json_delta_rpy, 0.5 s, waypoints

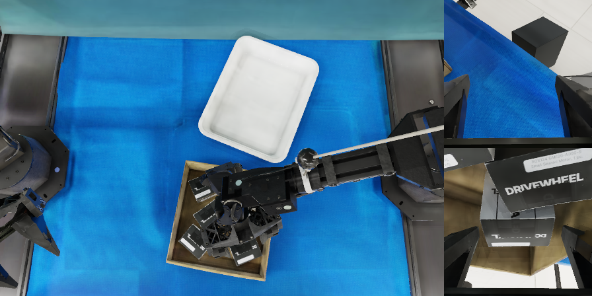R -162 -46 70, -38 -16 -91, 36 -93 2, 69. L -198 297 246, -63 -54 -56, -65 76 -1, 70. Camera -161 6 800, 28 0 -96, 2 -100 1

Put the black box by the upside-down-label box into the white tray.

{"right": {"position": {"x": -0.1, "y": -0.2, "z": -21.7}, "rotation": {"roll": 0.2, "pitch": 0.1, "yaw": 0.4}, "grip": 1.00}, "left": {"position": {"x": 0.1, "y": 0.1, "z": -0.2}}}
